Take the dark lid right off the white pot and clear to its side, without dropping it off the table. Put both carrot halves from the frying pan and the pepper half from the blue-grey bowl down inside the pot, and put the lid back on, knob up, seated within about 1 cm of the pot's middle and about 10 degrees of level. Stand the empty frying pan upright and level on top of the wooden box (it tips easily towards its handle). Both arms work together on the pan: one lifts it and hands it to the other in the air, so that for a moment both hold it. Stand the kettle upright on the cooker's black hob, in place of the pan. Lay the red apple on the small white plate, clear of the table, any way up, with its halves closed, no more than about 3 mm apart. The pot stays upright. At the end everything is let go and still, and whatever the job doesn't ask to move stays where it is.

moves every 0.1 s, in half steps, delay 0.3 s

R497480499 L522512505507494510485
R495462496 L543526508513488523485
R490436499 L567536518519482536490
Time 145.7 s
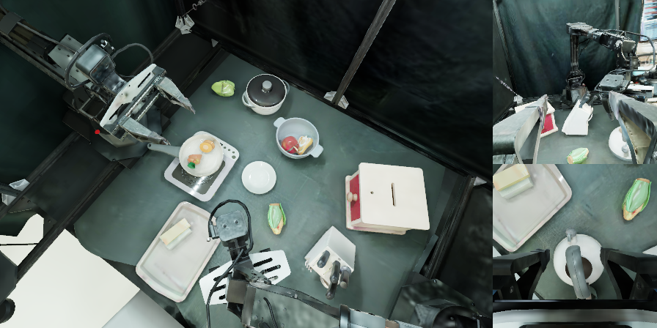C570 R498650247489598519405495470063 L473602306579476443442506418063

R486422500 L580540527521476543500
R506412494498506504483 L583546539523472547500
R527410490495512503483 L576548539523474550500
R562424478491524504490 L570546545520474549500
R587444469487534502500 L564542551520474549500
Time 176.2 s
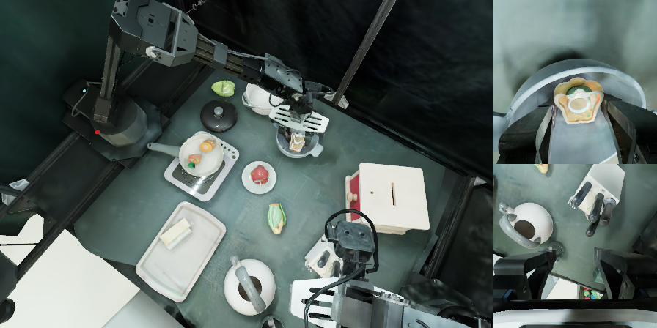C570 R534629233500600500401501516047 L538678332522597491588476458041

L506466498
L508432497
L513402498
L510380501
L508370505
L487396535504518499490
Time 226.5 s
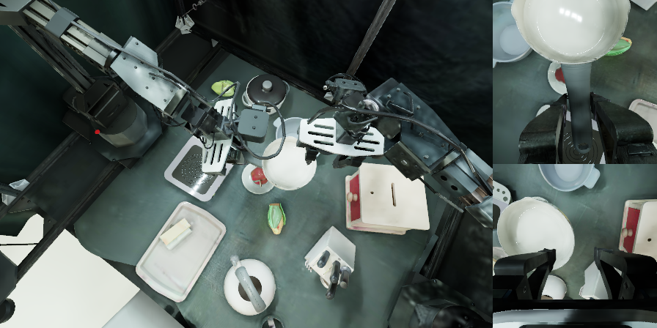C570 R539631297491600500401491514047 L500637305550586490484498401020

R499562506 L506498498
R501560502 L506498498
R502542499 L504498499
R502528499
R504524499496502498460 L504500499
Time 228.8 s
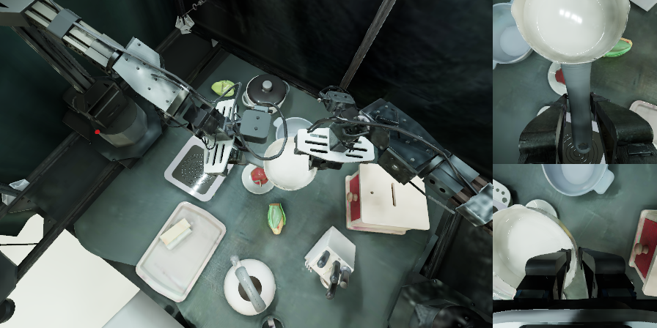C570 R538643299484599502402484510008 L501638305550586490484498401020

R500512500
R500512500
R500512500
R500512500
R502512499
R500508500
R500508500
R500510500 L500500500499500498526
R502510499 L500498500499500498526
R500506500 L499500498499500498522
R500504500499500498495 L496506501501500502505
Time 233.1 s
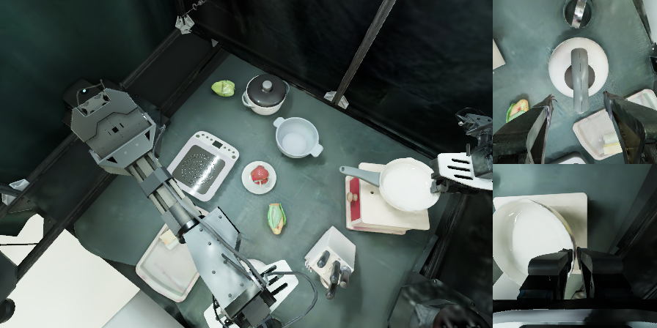C570 R602642285492600501402492516004 L506642237509599486414500448050

L489490505
L488492503
L488492503
L491492504
L491492504
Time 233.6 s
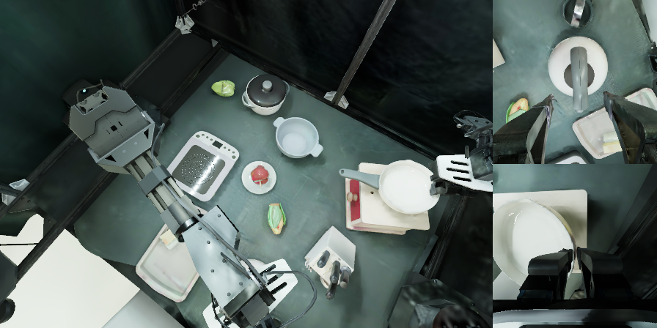C570 R602643285492600499402492515004 L505642237508599486414500448050

L491492504
L491492504
L491492504
L492494503
L495500503
L497500502
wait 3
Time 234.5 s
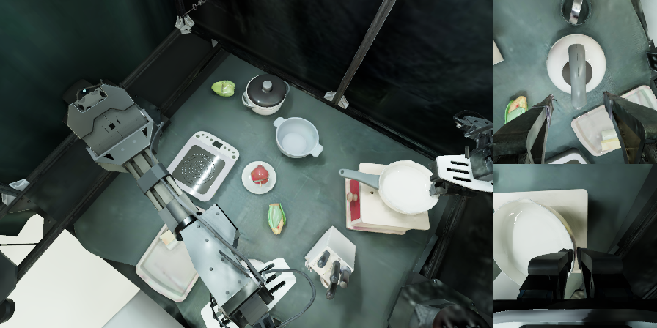C570 R602643285491600500402492515004 L504641237507599486414499448050

R502518499 L497524502
R502536499 L498548504
R501540497 L498560504
R500538500 L497560502
R500536500 L498552501
R500534500 L499546498
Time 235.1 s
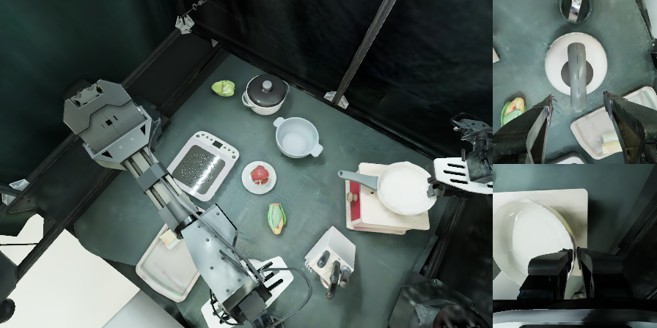C570 R602646284492600500402492515004 L504646238507599486414499448051

R499524498 L502528499
R499518498 L500516500
R499514498497500499526 L498510501503500501460
R499510498497500499526 L500508500503500501460
R499508498497500499520 L500508500503502501461
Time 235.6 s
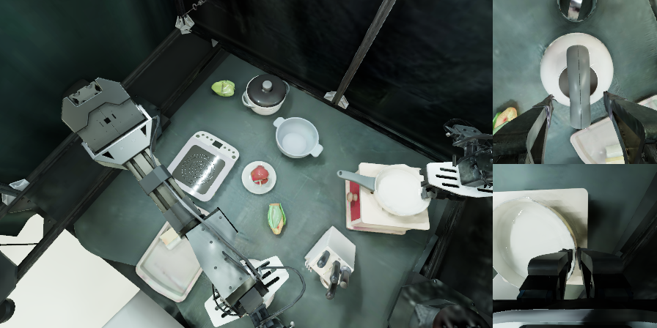C570 R602650284491600501402491515005 L504655238507599486414499448051

R500508500 L500506500501502502480
R500508500 L500506500501502502484
R499506498 L502506499500500500484
R499506498 L499506498502500499484
R498486504 L504486495
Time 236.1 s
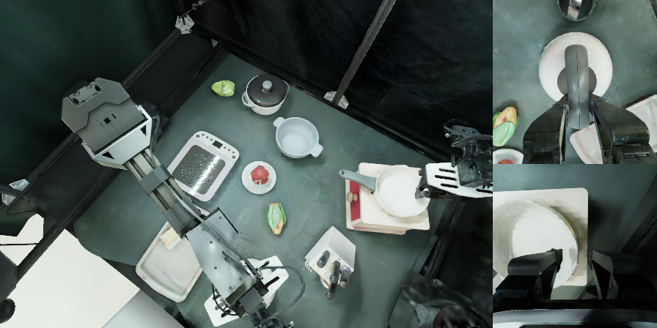C570 R602651284491600501402491515030 L503655238507599486415499448016

R499466510 L506466491
R499436513 L507438488
R499418510 L503422491
R501402497 L496422512
R500396486 L484424530501498502490
R503410457 L472446559500496500490
R505428435 L462466580499494498490
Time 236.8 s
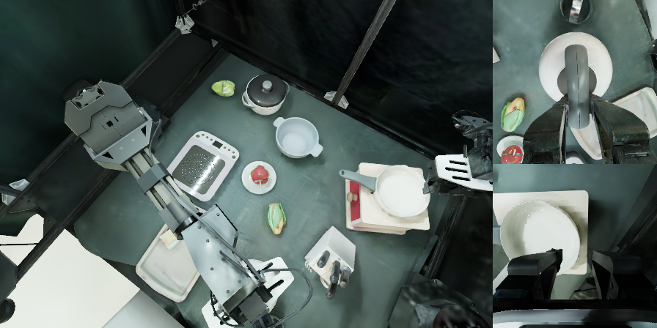C570 R602641285491600499401491514030 L504643238507599487415499448016

R508444418 L461490595499492498490
R509458408 L461502602500490500490
R508470418 L461506602501490502490
R507478433 L461508602501490502490
R504490462 L460512600501490502490
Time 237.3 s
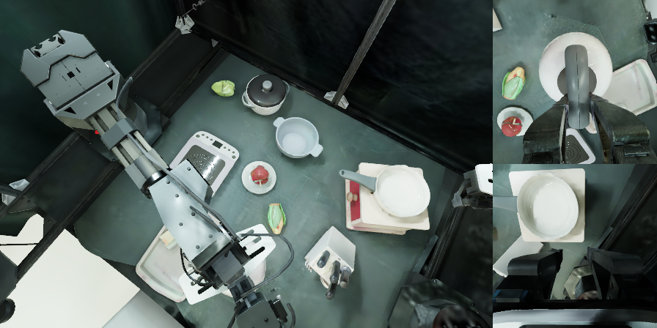C570 R603624273491600501401491514030 L495634252507599486416499446016

R503498483 L459510598500490500490
R502504496 L458512599501490502490
R503506501 L458514599503492501490
R500506500 L459514598504492502490
R501504502 L458516597504494502490
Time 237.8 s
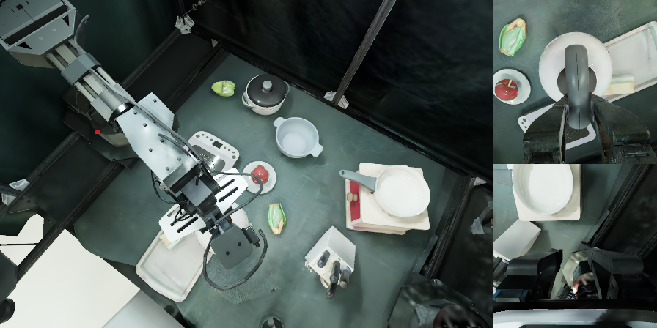C570 R604620262491600502401491515030 L486633274509599486420499440016

R501504502 L459516598502494503490
R501504502 L459518598502492503490
R500504500 L462522592503492505490
R501504502 L464526583503494505490
R501504502 L471532569506496506490
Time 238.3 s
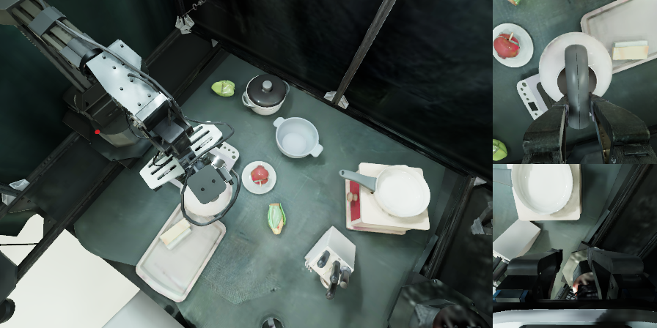C570 R604620262491600501401491515030 L475633295511598486424499435016

R501504502 L477534556504498507490
R501504502 L488530532504500507490
L495524515504500507490
R501504502 L501520504504502507490
L503520501503502505490
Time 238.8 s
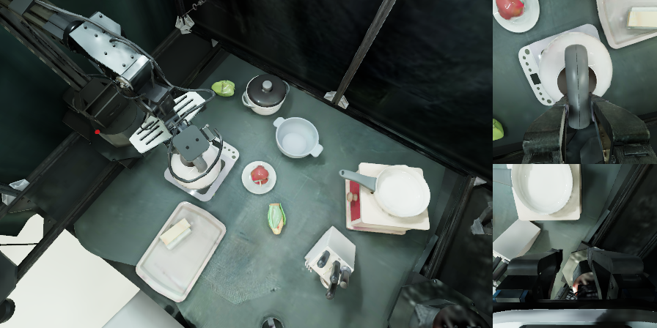C570 R604620262491600501402491515030 L468635311512598486426500432016

L503518501503502505490
L503520501504502507490
L503518501504502507490
L503518501504500507490
L503518501504500507490
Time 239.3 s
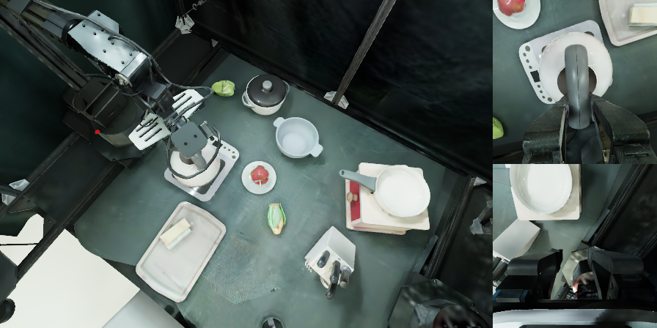C570 R604621262491600500402492515030 L468635312513598486426500432016

L503518501504500507490
L503518501504502507490
L503518501504502507490
L503518501504500507490
L503518501504500507490
L503518501504502507490
L503518501504502507490
L503518501504500507490
L503518501504500507490
L503518501504500507490
L503518501504502507490
L503518501504502507490
L504518502504500507490
L503518501504500507490
L503518501504500507490
L503518501504500507490
L498538504504502507490
L492560505504502507490
L493566504504500507490
L496562505504500507490
L499556503504502507490
L501556502504502507490
L501544502504502507490
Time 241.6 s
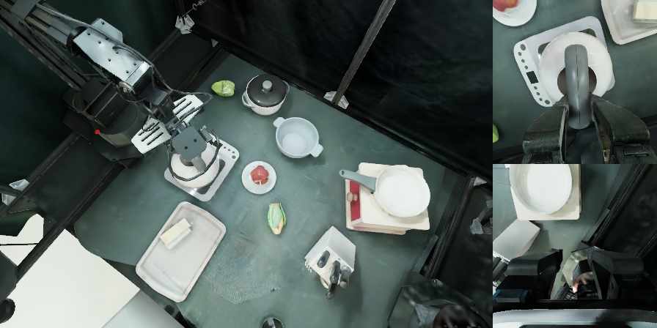C570 R604621262492600500402492515030 L466641312513598486426500432016

L499532503504500507490
L498526504505500508530
L495526503507500510530
L495524503507500510525
L495522503505500508507
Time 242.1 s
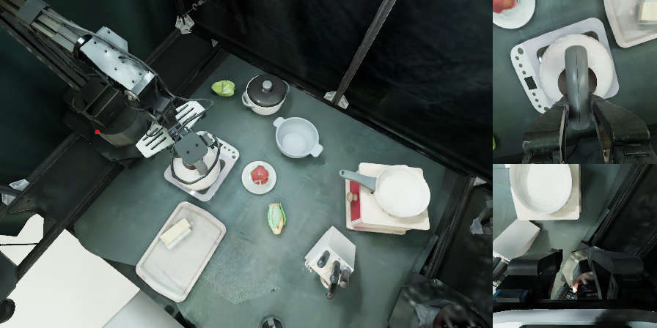C570 R604621262492600500402492515030 L467646312514598485426500433018

L497522502505500508500
L497520502505500508500
L498520501505502508500
L503498501505500508500
L508474497505500508500
L511442495504502507500
L508422495503500505500
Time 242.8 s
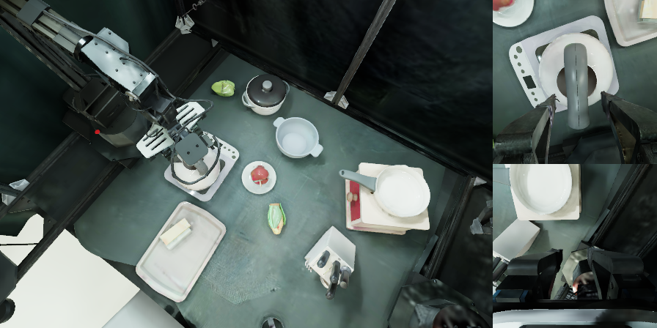C570 R604621262492600500402492515030 L466646312513598486426500432045

L508426497
L506436498
L508468497503500505500
L507490496
L508506495503500505500
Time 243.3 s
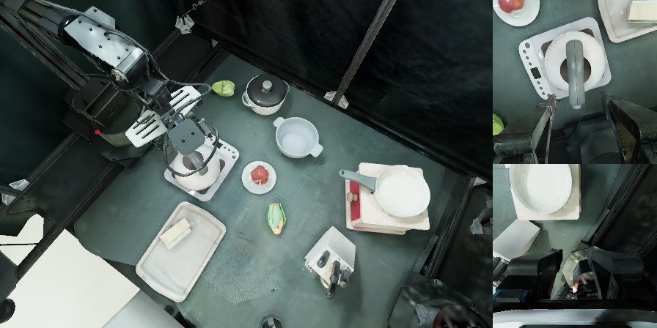C570 R604621262492600500402492515030 L467632312512598487426500432045

L508508495
L509510496503500505500
L509510496503500505500
L509510496503500505500
L509510496503502505500
L508510495503502505500
L508510495503500505500
L508510495503500505500
L508510495503502505500
L508510495503502505500
L509510496503500505500
L509510496503500505500
L510508493
L508510495503502505500
L508508495
L509508496
L508510495503500505500
L510510493
L508510495503502505500
L509510496503500505500
L511508495
L510508493
L510508493
L509510496
L509508496
L508508497
L505508497
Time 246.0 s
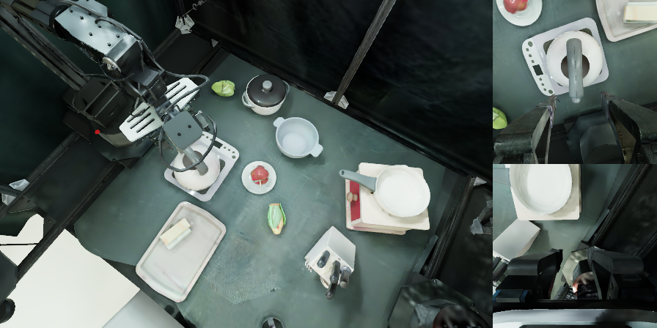C570 R604621262492600500402492515030 L466628313512598487426500432045

L505508497
L505508497
L506508498
L506508498
L505508497
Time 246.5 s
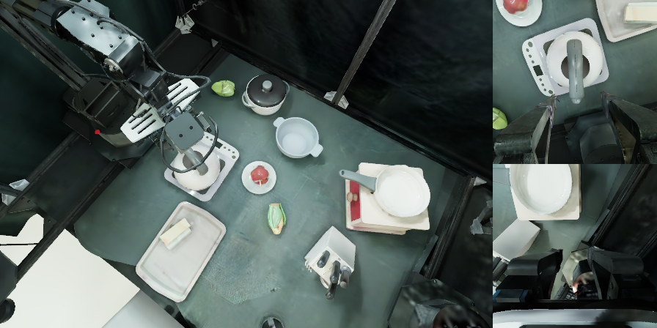C570 R604621262492600500402492515030 L467628312511598487426499432045

done
